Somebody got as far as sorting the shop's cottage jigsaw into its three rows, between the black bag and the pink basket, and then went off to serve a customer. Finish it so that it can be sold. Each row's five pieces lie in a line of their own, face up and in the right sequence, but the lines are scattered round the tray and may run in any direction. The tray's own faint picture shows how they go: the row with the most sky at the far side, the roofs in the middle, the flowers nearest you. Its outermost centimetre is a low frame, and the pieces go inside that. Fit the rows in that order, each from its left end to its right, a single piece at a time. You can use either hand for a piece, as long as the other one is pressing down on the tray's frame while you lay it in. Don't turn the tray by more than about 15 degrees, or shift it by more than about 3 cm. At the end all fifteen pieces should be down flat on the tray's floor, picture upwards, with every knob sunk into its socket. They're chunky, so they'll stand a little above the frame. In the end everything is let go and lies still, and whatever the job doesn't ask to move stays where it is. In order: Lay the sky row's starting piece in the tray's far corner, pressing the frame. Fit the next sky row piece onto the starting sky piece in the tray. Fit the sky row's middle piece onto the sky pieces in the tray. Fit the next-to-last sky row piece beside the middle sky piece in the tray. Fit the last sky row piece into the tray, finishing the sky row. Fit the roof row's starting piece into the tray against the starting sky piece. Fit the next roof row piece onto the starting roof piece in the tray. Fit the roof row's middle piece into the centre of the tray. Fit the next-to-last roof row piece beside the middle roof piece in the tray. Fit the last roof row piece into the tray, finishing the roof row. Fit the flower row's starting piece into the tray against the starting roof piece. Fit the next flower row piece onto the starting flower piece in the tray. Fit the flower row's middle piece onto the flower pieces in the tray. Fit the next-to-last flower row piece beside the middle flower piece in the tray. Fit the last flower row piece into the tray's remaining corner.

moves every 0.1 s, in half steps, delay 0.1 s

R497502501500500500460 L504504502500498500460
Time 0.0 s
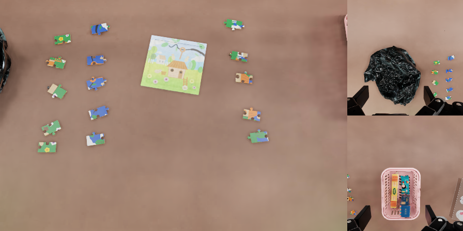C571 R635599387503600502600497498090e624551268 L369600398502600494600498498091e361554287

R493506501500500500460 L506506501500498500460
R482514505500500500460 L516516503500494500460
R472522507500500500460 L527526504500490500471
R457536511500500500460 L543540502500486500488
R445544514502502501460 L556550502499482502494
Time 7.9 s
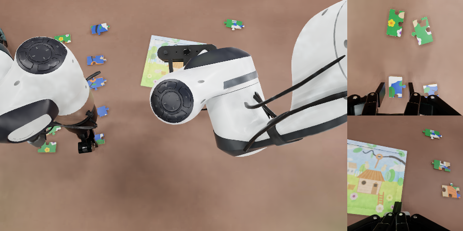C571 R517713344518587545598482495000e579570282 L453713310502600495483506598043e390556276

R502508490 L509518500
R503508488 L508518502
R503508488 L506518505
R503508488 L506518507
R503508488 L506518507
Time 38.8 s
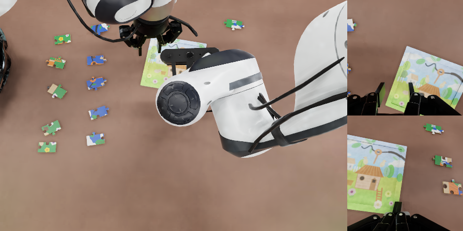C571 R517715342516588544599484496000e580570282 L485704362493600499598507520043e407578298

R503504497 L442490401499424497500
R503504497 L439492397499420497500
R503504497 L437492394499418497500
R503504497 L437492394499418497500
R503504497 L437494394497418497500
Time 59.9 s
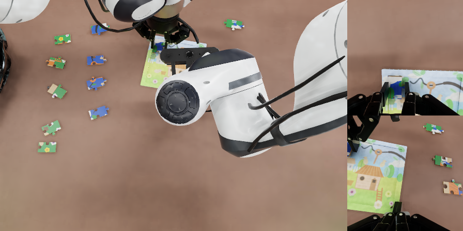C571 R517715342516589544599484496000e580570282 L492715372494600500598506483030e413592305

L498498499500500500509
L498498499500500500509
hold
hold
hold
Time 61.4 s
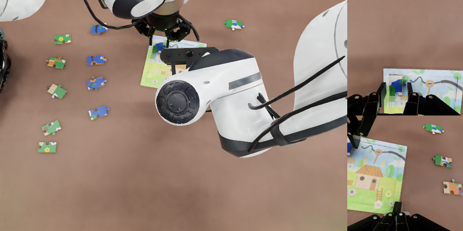C571 R517715342516589544599484496000e580570282 L492711373495600501598506483039e413590304

L496474494
L497480492497498501500
L494486489497494501500
L493490486497488501500
L490492480497482501500
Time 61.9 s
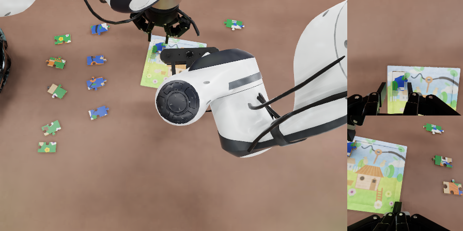C571 R517715342516589544599484496000e580570282 L491707373494600501599506484039e412587303

L485492475497476501500
L481494469498470499500
L479494464498464499500
L475494460496456498500
L474496455497450497500
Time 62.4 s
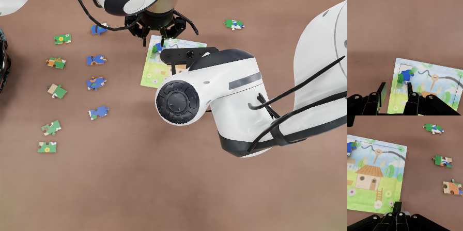C571 R517715342516589544599484496000e580570282 L488706369492600500600508501039e410584301

L470496451497444497500
L470498446500438496500
L465498442500434496500
L464498439500430496500
L461496436497426497500
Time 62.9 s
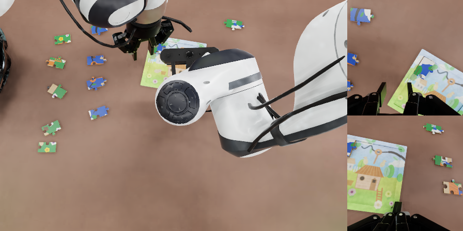C571 R517715342516589544599484496000e580570282 L481706361493600497592508538039e407577297

L459496435497424497500
L459496435500422496500
L459496435500420496500
L459496435500420496500
L459496435500420496500
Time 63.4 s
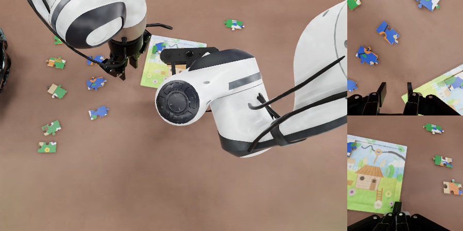C571 R517715342516589544599484496000e580570282 L472707349494600494563508577039e404569290

L460496440500422496500
L461496440500424496500
L466498445500428496500
L469498448501430494500
L473498453501434494500
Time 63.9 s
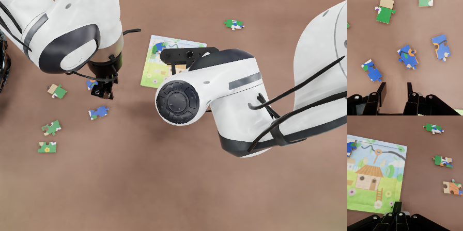C571 R517715342516589544599484496000e580570282 L462709338497600493520508598039e399563284

L476500456501438494500
L480500462500444496500
L485500466500450496500
L490500473501458494500
L494500480501462494500
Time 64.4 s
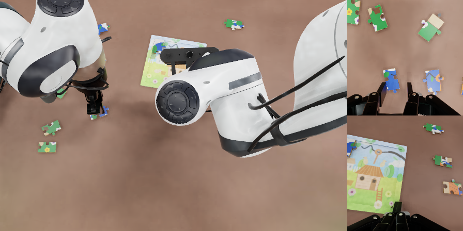C571 R517715342516589544599484496000e580570282 L456711330499600492484508598039e396560280

L498502486503468495500
L501502489503474495500
L507500494501480494500
L510498498500486496500
L512494503500490496500
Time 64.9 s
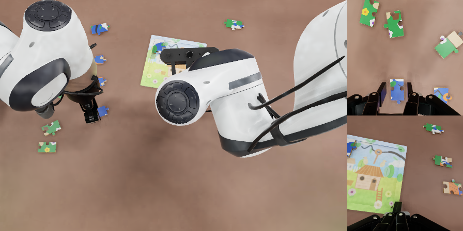C571 R517715342516589544599484496000e580570282 L452714326501600493469507595039e396559278

L515492505503492495500
L517492506503494495500
L517492506501494494500
L517490506500494496500
L517490506500496496500
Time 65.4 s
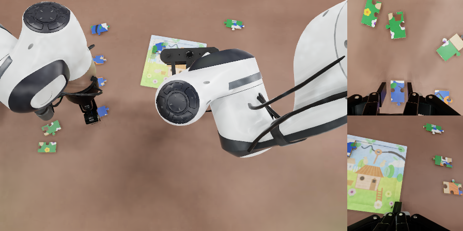C571 R517715342516589544599484496000e580570282 L452714326501600493467507594039e396559278

L516490508500496496500
L516490508500496496500
L516490508500496496500
L517490506500496496500
L517490506500496496500
L515492505
L515492507
L515492507
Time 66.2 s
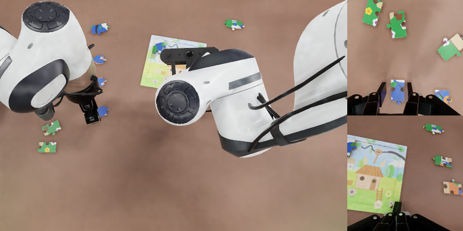C571 R517715342516589544599484496000e580570282 L452714326502600493466507594039e396559278

L515492507
L515492507
L515492507
L515494507
L513494506
L509496504
L505498503
L505498503
